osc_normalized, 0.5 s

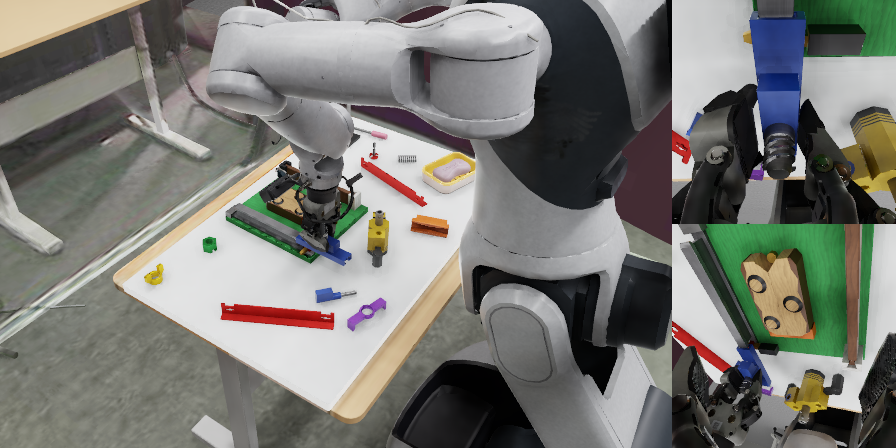R 509 -70 146, 0 33 -94, -26 -91 -32, 110. L 328 84 64, 0 1 -100, -3 -100 -1, 24. Camera -219 846 883, 43 -64 -64, -83 -56 0

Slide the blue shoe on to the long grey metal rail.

[0.000, 0.000, 0.000, 0.000, 0.000, 0.000, -0.82, 0.030, -0.003, -0.001, 0.000, 0.000, 0.000, 1.00]
